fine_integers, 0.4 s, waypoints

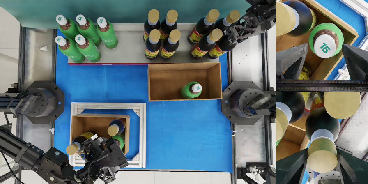R 228 -321 287, 0 0 -100, 44 -90 0, 35. L -166 110 218, 18 -30 -94, -84 -54 1, 46. Camera 3 2 870, 6 2 -100, 0 -100 -2
22757,-32100,28731,30600,7053,6,3480,-16597,10971,21842,25729,-13968,4567,4601

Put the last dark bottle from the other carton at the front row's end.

23442,-31743,27285,30620,7042,29,0,-16678,10976,18983,25718,-14065,4567,4654
